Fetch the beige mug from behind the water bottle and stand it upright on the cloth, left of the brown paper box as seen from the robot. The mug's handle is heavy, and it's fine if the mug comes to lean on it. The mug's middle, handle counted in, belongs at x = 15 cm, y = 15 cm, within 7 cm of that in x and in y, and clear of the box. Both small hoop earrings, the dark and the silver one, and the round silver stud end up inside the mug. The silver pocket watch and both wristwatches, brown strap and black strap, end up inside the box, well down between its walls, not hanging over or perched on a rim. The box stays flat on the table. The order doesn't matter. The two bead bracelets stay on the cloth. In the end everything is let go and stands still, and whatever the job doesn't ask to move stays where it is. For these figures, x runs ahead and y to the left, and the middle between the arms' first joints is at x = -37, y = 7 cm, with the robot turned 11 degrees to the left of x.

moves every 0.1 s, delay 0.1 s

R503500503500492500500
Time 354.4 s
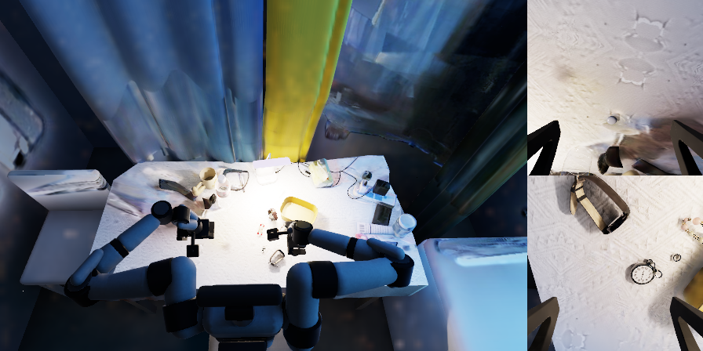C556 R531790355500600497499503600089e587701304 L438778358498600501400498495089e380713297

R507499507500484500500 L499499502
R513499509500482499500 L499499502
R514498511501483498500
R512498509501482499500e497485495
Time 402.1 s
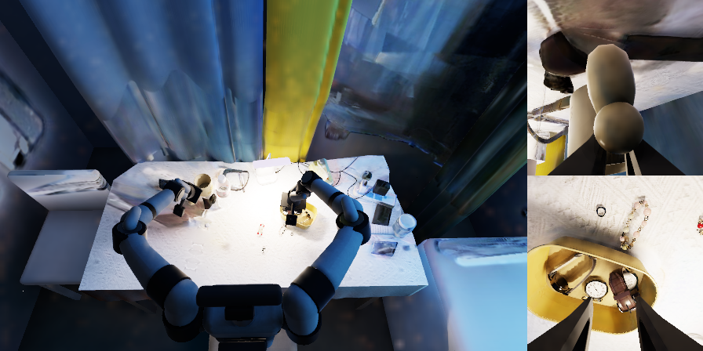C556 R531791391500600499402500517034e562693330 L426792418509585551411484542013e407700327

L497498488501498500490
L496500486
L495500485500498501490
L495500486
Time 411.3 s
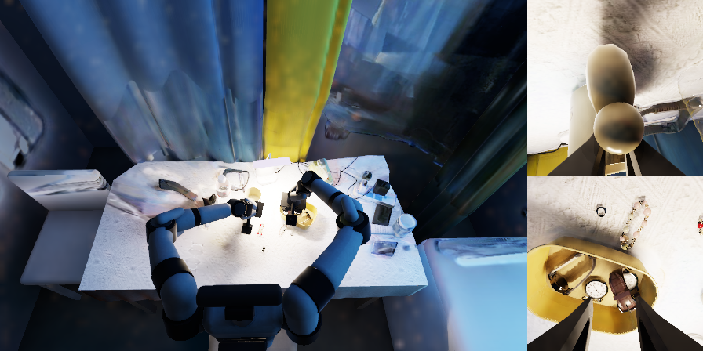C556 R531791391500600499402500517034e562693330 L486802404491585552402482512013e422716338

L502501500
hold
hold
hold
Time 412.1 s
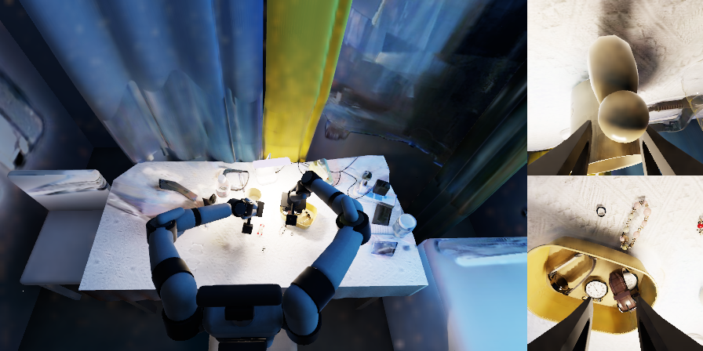C556 R531791391500600499402500517034e562693330 L487802405492584553402483512041e423717338

L498502498
L499501499
hold
R500500495 L499495496
R501500490500501500500 L500490493
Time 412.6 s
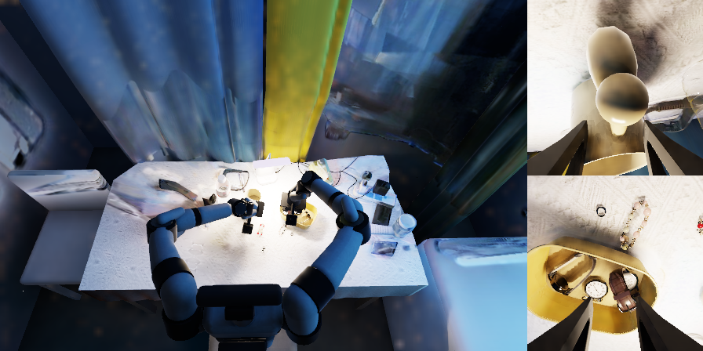C556 R531791391500600499402500517034e562693330 L487802405492585553402483513044e423716338

R502500487 L501487492
R502500488500502500490 L498488493
R501500488500502500490 L497488493
R500500488500502501494 L497488492
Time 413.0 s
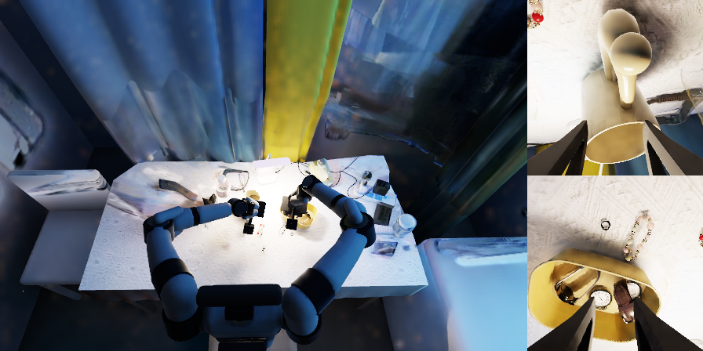C556 R532791386500600499402501518027e564691327 L489796402493585553402484513044e421714338

R502500488 L497488492
R502500489 L497490493
R500504491500502500500 L494491492
R499508493 L491491492
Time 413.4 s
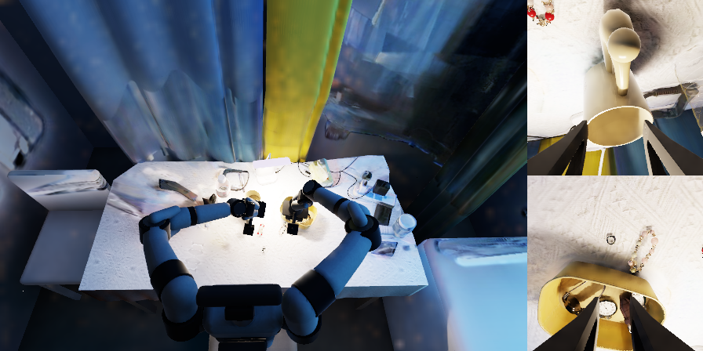C556 R533792382501600499402501520024e567689325 L489792399493585553402484514044e419710337

R499511492 L489490491
R500511492500502501500 L489490492
R501512492 L490491492
R501512494 L488494493
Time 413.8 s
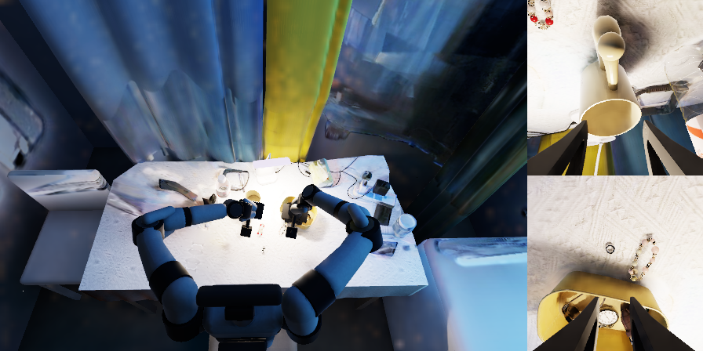C556 R532795379500600499403500522024e567690324 L487788396493585553402484514044e416707335

R501513496 L485495493
R500515497500501500500 L484496493
R499516496 L485495493
R500514497 L486495493
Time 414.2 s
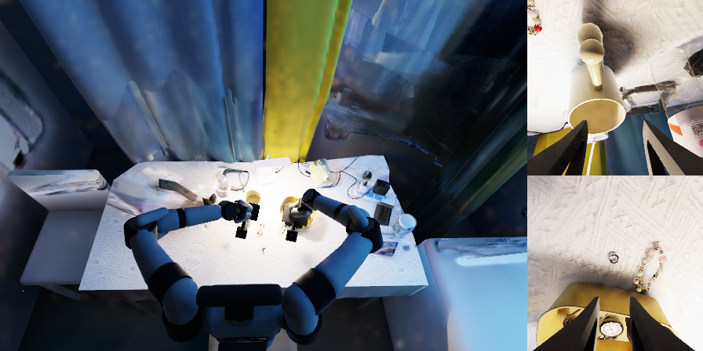C556 R533800378500600499403500524024e568692324 L482785393492584553402482513044e412704332

R499514498500501500500 L486496494
R498515499 L485498494
R499516499 L485499494e487498490
R500516499500501500500 L485498494e487498489
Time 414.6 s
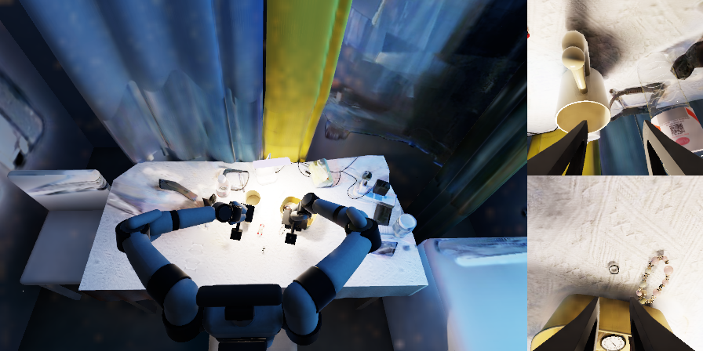C556 R533805377500600499403500526024e568695325 L476784391491584553402482512044e408701329

R499514500 L485499494
R499509500 L485499494
R499504500 L485499494
L485498495
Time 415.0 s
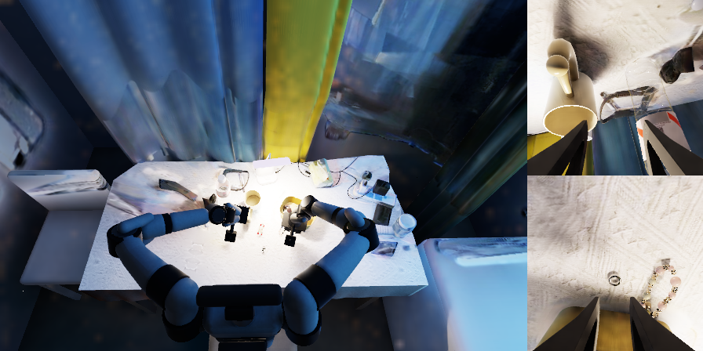C556 R533808377500600499404500527024e568697326 L471783389491585553402483512044e404700325

L485499494
L486499494
L486498494
L485498494
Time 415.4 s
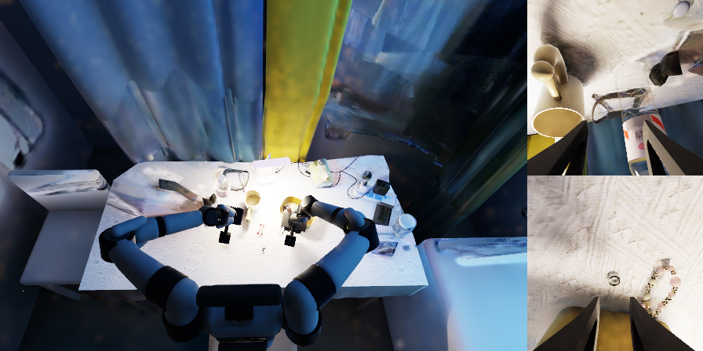C556 R533809377500600499404500527024e568697326 L466782387491585553402483512044e401698321

L484498494
L484499494
L485499494
L486498494
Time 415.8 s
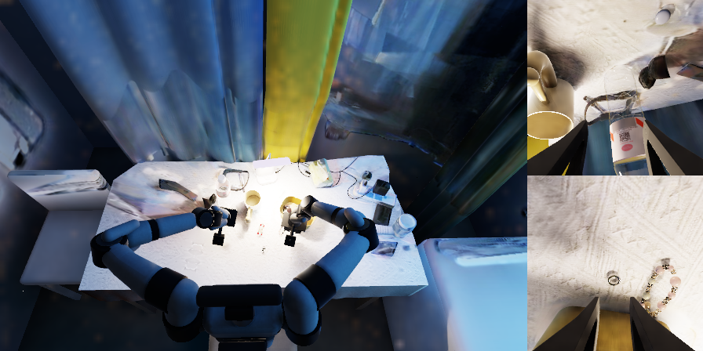C556 R533809377500600499404500527024e568697327 L460781385491585553402483512044e398695316

L486498494
L485498494
L485498494
L486498494
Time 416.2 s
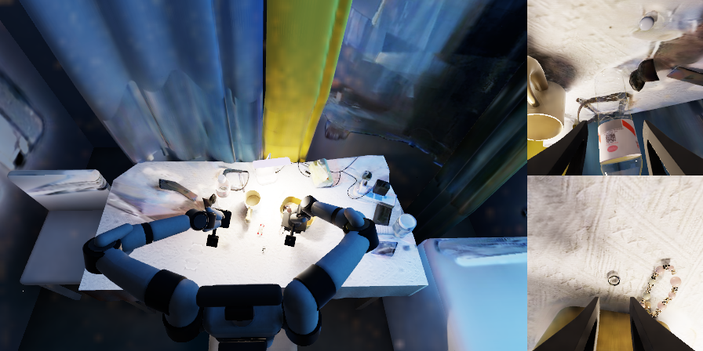C556 R533809377500600499404500527024e568697327 L454780383491584553402483512044e396693312

L486498494
L486498494
L487499494
L489499494
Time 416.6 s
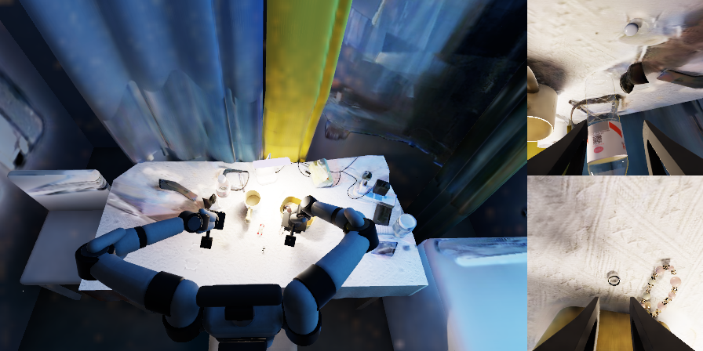C556 R533809377500600499404500527024e568697327 L449779381491584553402483512044e394691308

L490499495
L490499495
L493499496
L494500496
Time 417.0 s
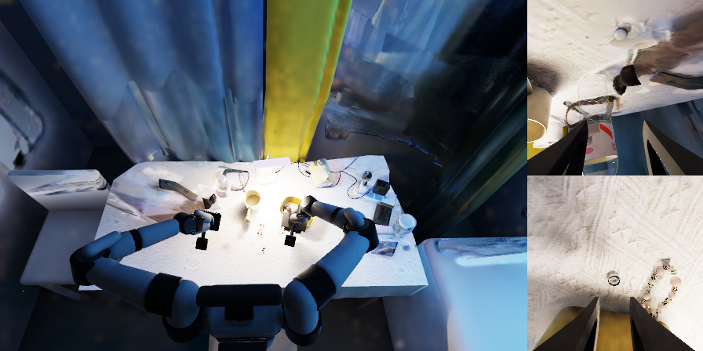C556 R533809377500600499404500527024e568697327 L445779379491584553402482512044e392689304

L494500496
L493500496
L494500496
L495499497
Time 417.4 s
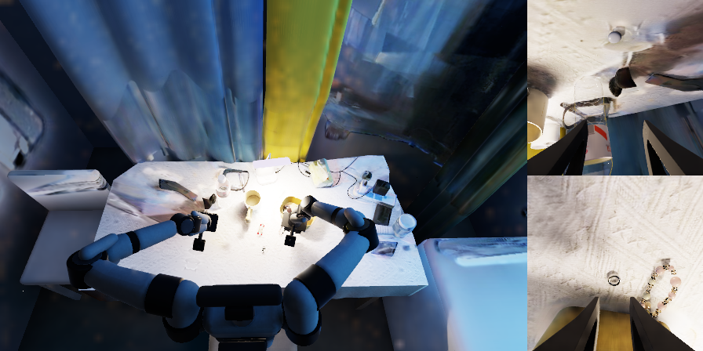C556 R533809377500600499404500527024e568697327 L443778379491584553402482512044e392688302

L496500496
L496500496
L496500496
L495500497
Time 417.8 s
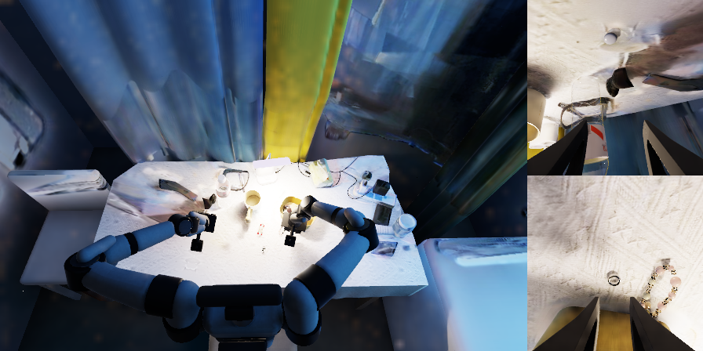C556 R533809377500600499404500527024e568697327 L441778378491584553402482512044e391687301

L495500497
L495500496
L496500496
L496500497
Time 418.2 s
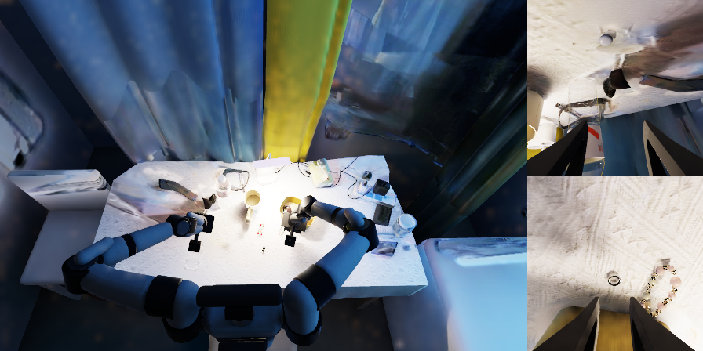C556 R533809377500600499404500527024e568697327 L439778377491584553402482512044e391687299

L496500497
L497500497
L498501497
L500501498
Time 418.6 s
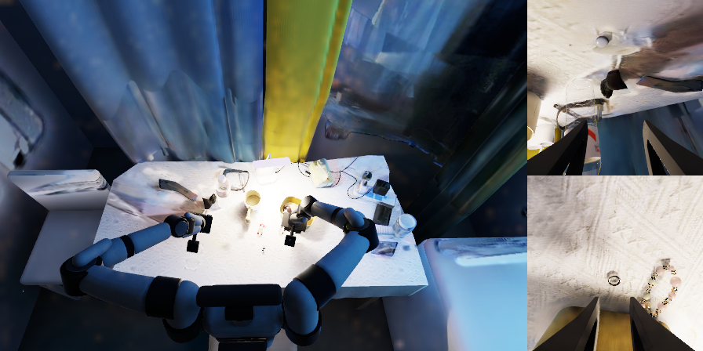C556 R533809377500600499404500527024e568697327 L438778377491584553402482512044e391686298

L500501498
L501501498
L501501498
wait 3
R500507500
R500513500
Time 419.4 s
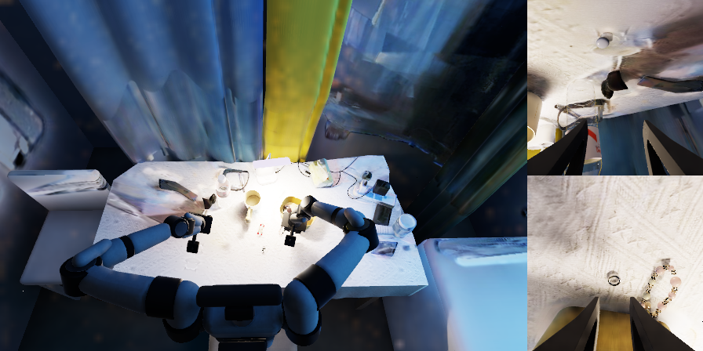C556 R533809377500600499404500527024e567698327 L438778376491584553402482512044e391686298

R499517499
R499517499
R499513500
R499510500
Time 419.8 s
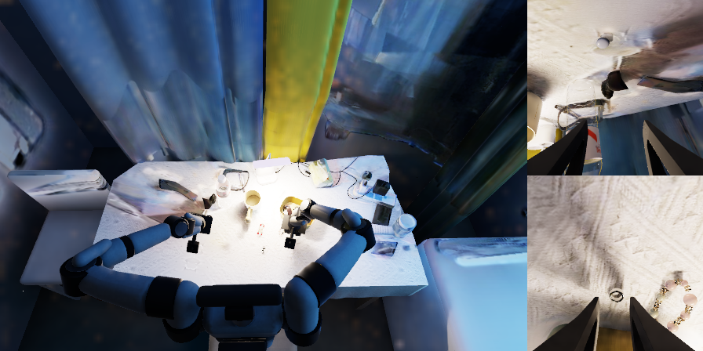C556 R534815376501600499404501527024e567701328 L438778376491584553402482512044e391686298

R498505502
R499504501
R499501501500500500483
R499500501500500500483
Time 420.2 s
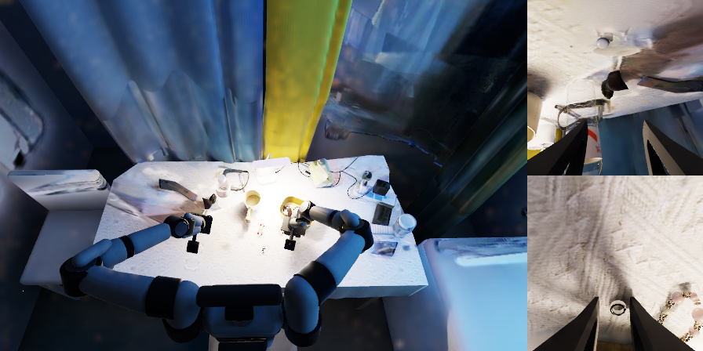C556 R533818376501600499404501527019e566703329 L438778376491584553402482512044e391686298

R500500501500500500493
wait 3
R501496500
R501492501
R500486501
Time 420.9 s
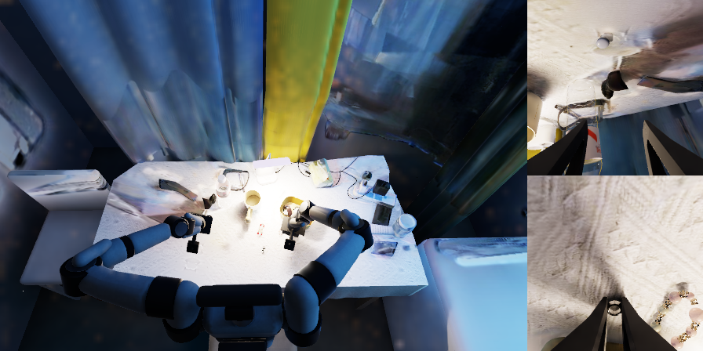C556 R533818376500600499404501526011e566703329 L438778376491584553402482512044e391686298

R499481500
R499486499
R499493499
R499497498
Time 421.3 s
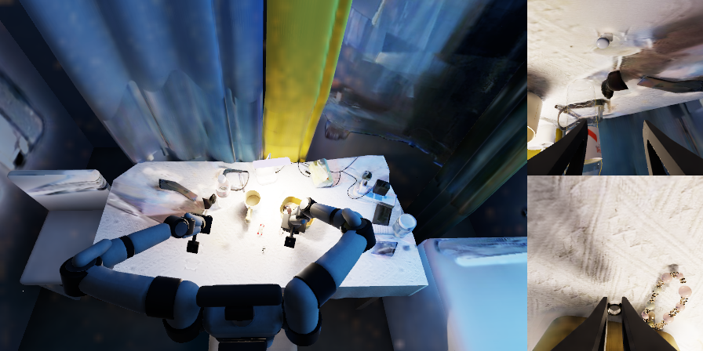C556 R533813378501600500403501526011e567700328 L438778376491584553402482512044e391686298

R499498497
R498498497
R498499497
R499499498
hold
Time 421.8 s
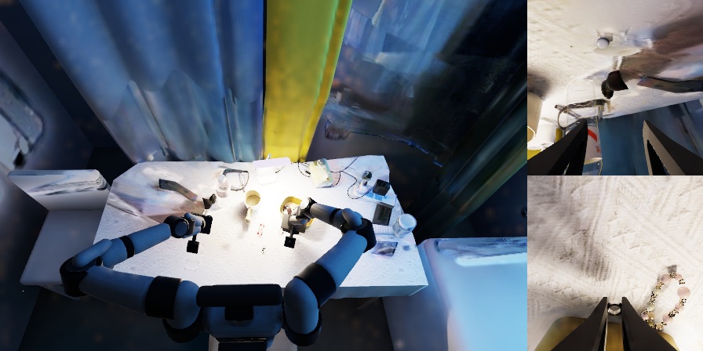C556 R533813377501600499404501526011e567700328 L438778376491584553402482512044e391686298

hold
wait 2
R499493501
R499486501
R499476503
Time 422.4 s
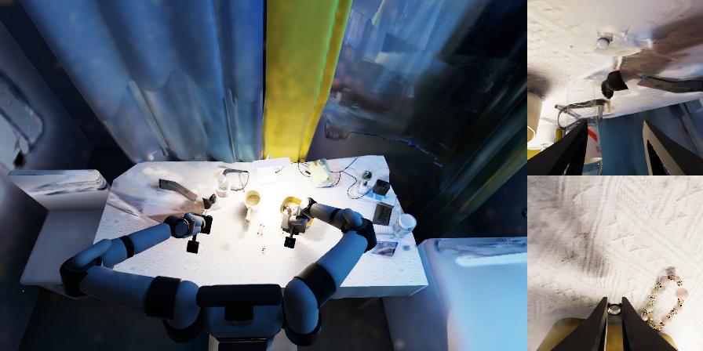C556 R533811376500600499404501526011e567699327 L438778376491584553402482512044e391686298

R498471504
R494468508503501500490
R489467512504502500490
R483471516505503500490
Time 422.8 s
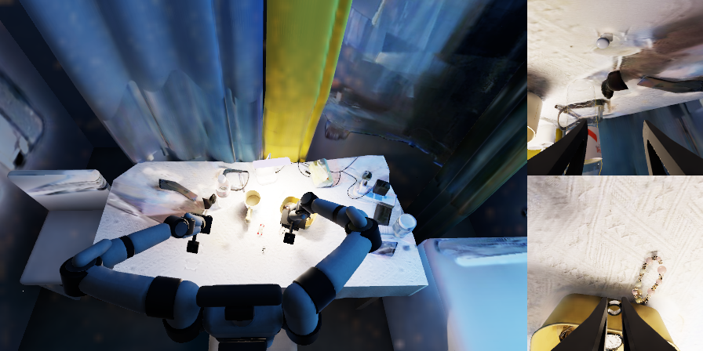C556 R531801377500600499404501527011e568693325 L438778376491584553402482512044e391686298

R479475521506503499490
R475484521506503499490
R469490522506502500490
R466496521505502500490
